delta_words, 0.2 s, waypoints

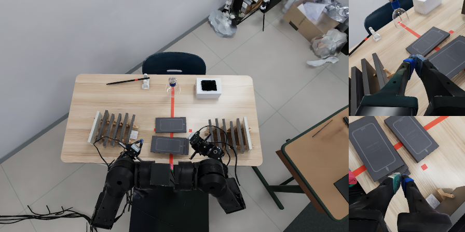R 79 1073 233, -51 72 47, 64 -5 77, 0. L -178 1024 224, 51 32 80, 76 26 -59, 0. Camera 1210, -1 94 33, 100 1 0

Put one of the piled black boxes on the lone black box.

R left 11 down 28 away 8 tipnear 7 cw 1 tipright 5 L right 3 down 16 away 11 tipnear 4 cw 3 tipleft 6
